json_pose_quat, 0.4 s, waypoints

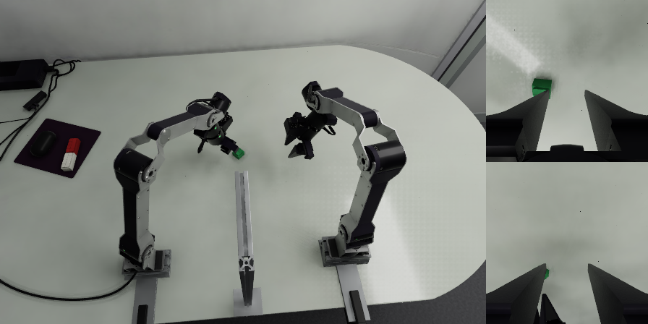R 314 -163 102, -4 42 -91, -100 -8 0, 48. L 369 59 60, 21 -16 -96, 62 78 1, 48. Camera -199 5 913, 51 -2 -86, -6 -100 -2
{"right": {"position": [0.314, -0.163, 0.102], "rotation": [0.145, -0.717, 0.663, 0.160], "gripper": 0.048}, "left": {"position": [0.369, 0.059, 0.060], "rotation": [0.128, 0.326, 0.936, -0.039], "gripper": 0.048}}

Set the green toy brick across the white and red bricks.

{"right": {"rotation": [0.146, -0.717, 0.663, 0.159]}, "left": {"position": [0.370, 0.005, 0.036], "rotation": [0.042, 0.391, 0.919, -0.017]}}
